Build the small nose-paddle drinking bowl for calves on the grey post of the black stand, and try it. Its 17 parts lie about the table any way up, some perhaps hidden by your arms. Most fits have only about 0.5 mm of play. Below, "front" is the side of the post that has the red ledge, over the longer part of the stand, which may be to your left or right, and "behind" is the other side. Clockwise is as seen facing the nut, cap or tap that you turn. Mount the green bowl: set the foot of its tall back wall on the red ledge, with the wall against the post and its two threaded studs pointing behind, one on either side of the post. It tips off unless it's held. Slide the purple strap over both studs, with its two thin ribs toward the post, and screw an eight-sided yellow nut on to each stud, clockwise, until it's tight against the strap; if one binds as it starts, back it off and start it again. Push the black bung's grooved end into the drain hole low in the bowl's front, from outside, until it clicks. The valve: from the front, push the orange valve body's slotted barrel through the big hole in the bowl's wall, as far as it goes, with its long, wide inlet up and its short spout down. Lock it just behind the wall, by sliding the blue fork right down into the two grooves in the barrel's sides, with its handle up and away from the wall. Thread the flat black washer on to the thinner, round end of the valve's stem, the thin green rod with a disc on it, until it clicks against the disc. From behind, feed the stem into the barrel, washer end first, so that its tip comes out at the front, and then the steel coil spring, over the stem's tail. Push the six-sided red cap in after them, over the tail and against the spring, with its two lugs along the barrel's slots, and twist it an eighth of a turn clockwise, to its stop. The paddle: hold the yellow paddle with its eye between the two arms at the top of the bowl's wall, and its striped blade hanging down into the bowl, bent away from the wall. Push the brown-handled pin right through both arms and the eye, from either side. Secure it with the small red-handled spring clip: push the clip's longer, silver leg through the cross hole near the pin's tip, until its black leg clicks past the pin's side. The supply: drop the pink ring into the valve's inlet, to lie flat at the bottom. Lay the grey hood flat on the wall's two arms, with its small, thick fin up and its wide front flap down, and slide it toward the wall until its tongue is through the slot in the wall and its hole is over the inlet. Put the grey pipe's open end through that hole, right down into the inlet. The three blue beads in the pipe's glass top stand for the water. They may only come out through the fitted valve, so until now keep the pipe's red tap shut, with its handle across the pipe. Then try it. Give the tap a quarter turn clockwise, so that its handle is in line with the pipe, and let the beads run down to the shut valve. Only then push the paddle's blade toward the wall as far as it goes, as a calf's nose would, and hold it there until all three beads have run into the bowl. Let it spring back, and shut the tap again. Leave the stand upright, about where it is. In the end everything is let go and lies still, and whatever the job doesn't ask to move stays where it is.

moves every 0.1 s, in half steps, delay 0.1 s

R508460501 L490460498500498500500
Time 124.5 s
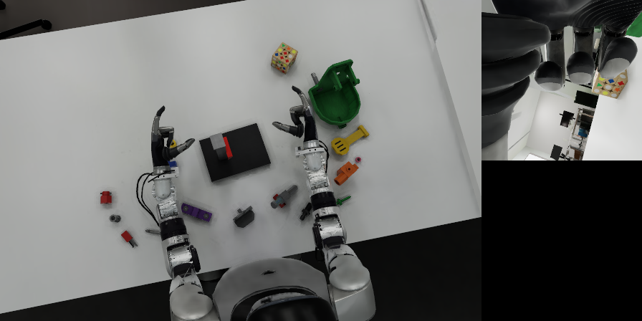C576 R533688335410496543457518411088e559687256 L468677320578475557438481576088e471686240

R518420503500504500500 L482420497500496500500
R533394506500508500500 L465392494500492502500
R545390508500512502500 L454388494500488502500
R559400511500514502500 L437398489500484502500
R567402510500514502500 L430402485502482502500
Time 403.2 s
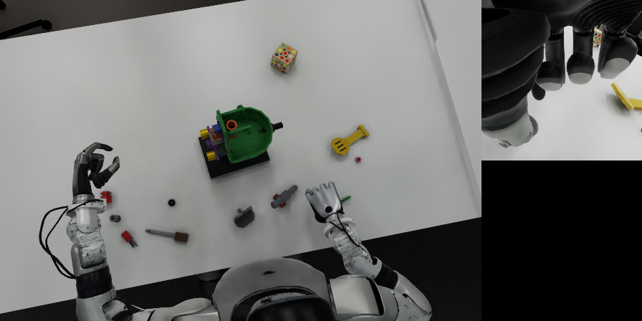C576 R557705276518598510541502409025e594675219 L436664299566540563438483576017e441661215

R519512485505500485500e494498468
R521512485504500487500
R523510488502502486500
R523512486502502486500
R521512487502502486500
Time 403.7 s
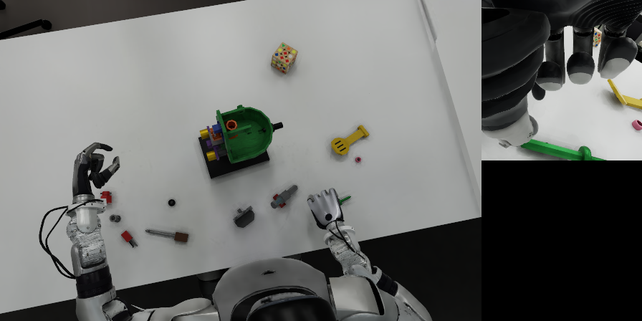C576 R559707273526596514542502409025e593674214 L436664299566540563438483576017e441661215

R517512487500502490500
R512508492499502494500
R510508492
R510508492
R510508492
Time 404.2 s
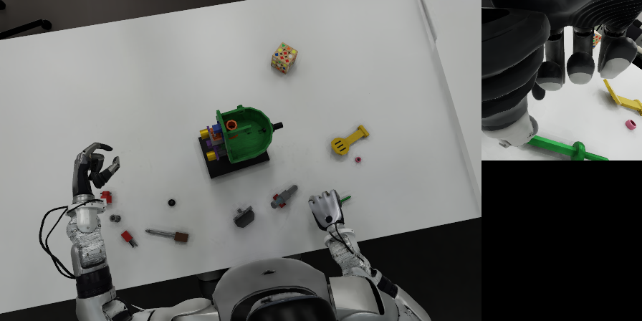C576 R560707273529594517543503410025e593674213 L436664299566540563438483576017e441661215

R510508492
R507506495
R505502497
hold
hold
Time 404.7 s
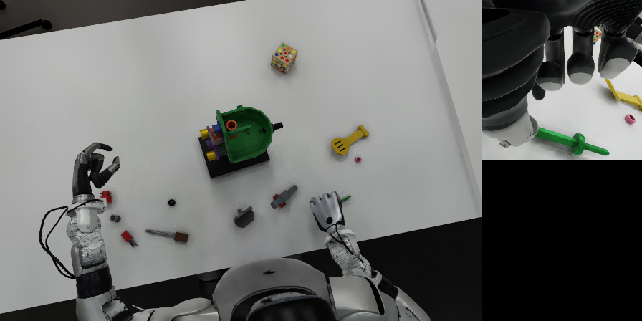C576 R561708272530594515542501409025e593673212 L436664299566540563438483576017e441661215

hold
hold
R515504509
R530510516
R532520516
R526524513
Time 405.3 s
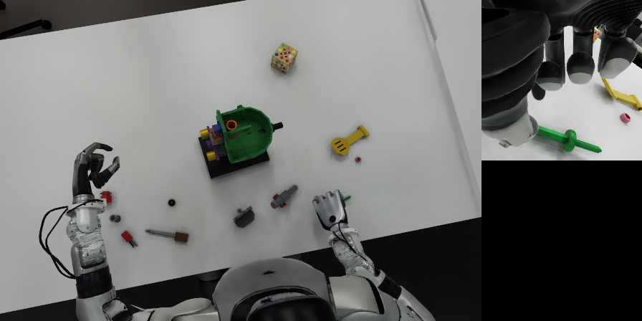C576 R564709273531594516542501409025e594671212 L436664299566540563438483576017e441661215

R517526507
R513526504
R508522503498500500494
R504518501498500500494
R500514498498500502492
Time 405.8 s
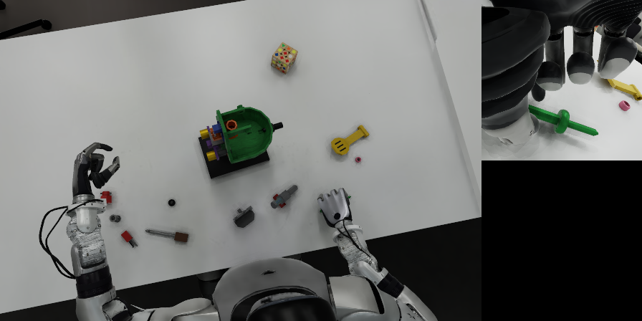C576 R568714275532594516542501409020e594671213 L436664299566540563438483576017e441661215

R500512498498500502495
R500508500
R498506500
R498502500
hold
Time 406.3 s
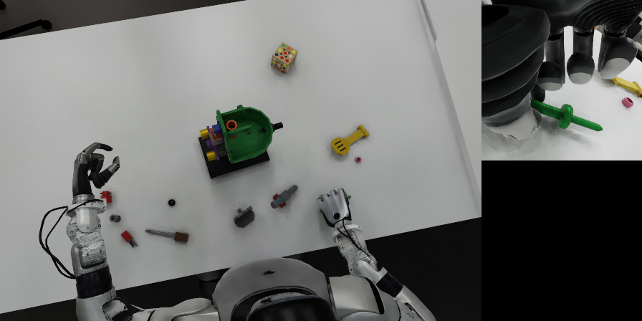C576 R568715275531594515542501409013e594671213 L436664299566540563438483576017e441661215

hold
hold
hold
hold
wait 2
R500502498500500500489
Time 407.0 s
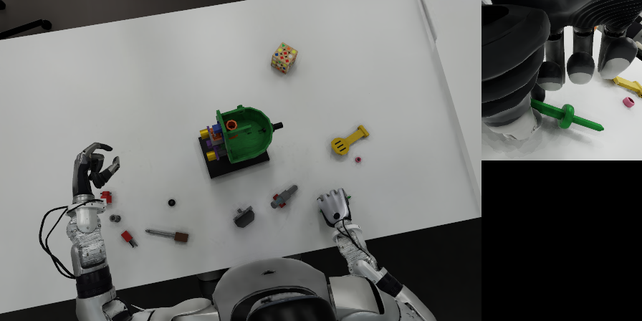C576 R568715275531594515542501409013e594671213 L436664299566540563438483576017e441661215

R500502498500500500489
hold
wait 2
R500484500
R500468500
R498440502
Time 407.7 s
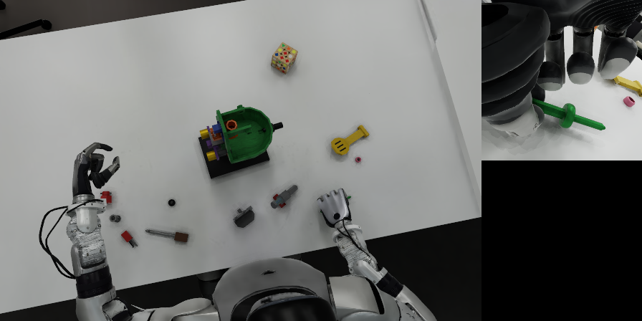C576 R568715274531594515542500409008e595671213 L436664299566540563438483576017e441661215

R497424504
R497444504
R497470504
R500490502
R500496500
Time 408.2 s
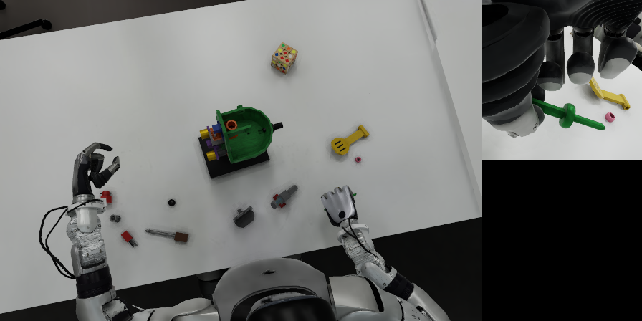C576 R568705275531594515542501409008e597666214 L436664299566540563438483576017e441661215

hold
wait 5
L512524488490504512500
L523546476482510523500
L534560468476514532506
L536562468476516532506
